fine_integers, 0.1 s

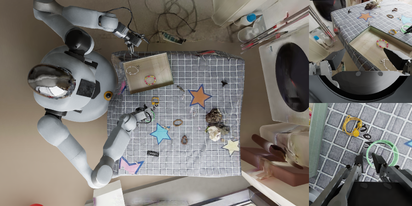R 433 -11 14, 31 29 -91, 68 -73 0, 25. L 295 335 156, 79 -20 -59, -25 -97 -1, 98. Camera 365 46 1979, 5 1 -100, 94 33 5
43297,-1065,1356,-27204,-10645,-6006,2466,29545,33529,15552,26840,-3429,13705,9840

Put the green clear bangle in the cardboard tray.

43276,-959,1230,-27192,-10660,-5995,0,29545,33529,15552,26840,-3429,13705,9840
